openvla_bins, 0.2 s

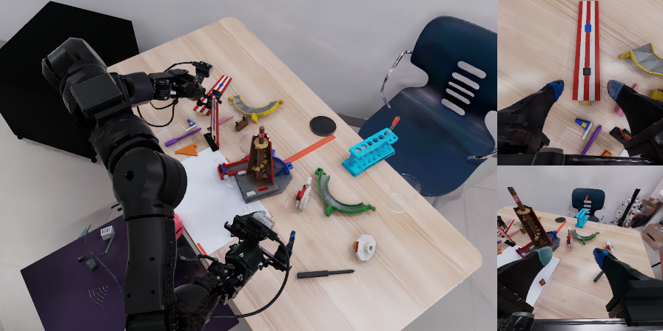R 65 128 999, 58 -48 66, 80 50 -34, 71. L -138 -210 1441, 21 8 97, 90 38 -23, 73. Camera 1094, 1 -57 -82

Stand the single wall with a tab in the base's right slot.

128 128 128 128 128 128 191 128 131 134 128 128 128 198
